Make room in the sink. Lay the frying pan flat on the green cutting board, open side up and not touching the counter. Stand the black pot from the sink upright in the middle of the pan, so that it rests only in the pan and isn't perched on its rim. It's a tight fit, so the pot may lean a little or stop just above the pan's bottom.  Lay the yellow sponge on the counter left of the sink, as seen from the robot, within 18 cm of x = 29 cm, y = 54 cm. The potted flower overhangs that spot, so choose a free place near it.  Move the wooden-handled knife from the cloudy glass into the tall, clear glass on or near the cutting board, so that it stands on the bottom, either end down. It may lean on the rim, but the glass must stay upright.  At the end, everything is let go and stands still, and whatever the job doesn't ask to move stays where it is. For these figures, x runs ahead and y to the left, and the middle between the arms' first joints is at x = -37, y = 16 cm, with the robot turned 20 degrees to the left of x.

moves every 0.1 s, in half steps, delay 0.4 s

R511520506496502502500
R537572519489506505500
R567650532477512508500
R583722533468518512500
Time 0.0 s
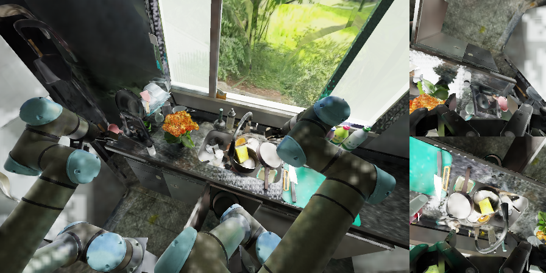C549 R577639368500589546400499503088 L393643368500590543400500499088

R576772519460520513500
R555794491457522512500
R525788463456520509500
R501754443461518506500
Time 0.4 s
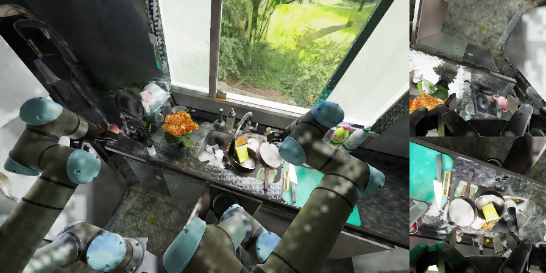C549 R587662372499593536401495509088 L393643368500590543400500499088

R486696438469514505500
R485622452479508503500
R491552475489504500500
R498512495
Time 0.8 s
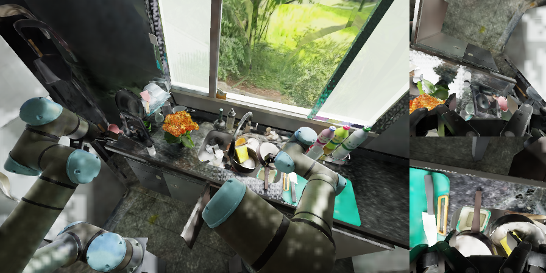C549 R594714368496599510403494524088 L393643368500590543400500499088

hold
hold
hold
hold
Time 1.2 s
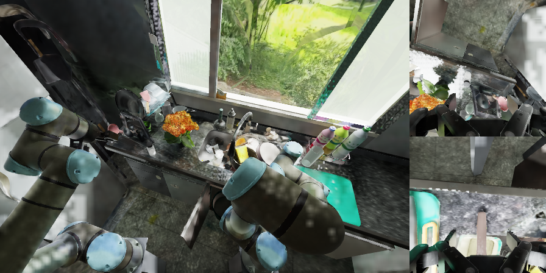C549 R592729362495600501404495528088 L393643368500590543400500499088

R498512501500500500473
R496524500500500500473
R493534499500500500475
R495526498500500500493
R496526500500500500489
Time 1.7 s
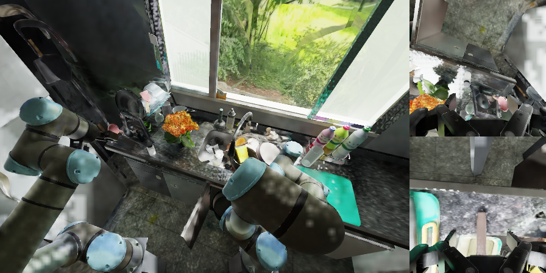C549 R592729362495600501404495528086 L393643368500590543400500499088

R497528499500500500489
R496534500500500500491
R497522499
R497518499
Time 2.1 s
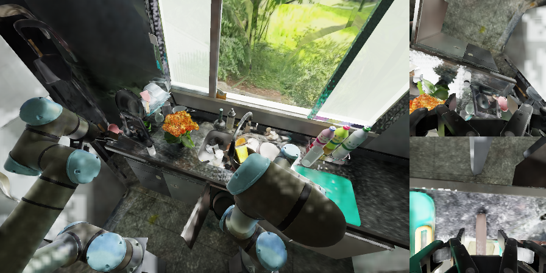C549 R592734362495600501404495528060 L393643368500590543400500499088

R497516499
R497514499500500500460
R499506498500500500460
R500502500500500500460
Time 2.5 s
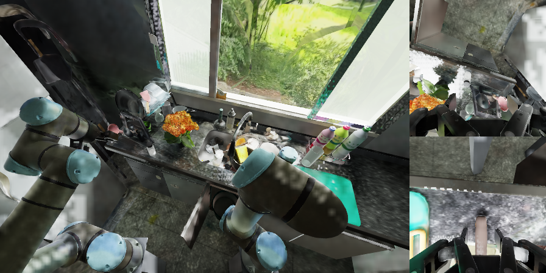C549 R591738362495600502404495528050 L393643368500590543400500499088

R500502500500500500470
R500500500500500500477
R500500500500500500477
R500500500500500500477
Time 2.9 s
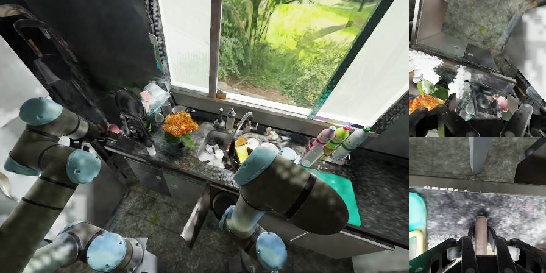C549 R591740362495600502404495528024 L393643368500590543400500499088

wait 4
R501476502
R501454502
R502428505
R501424508
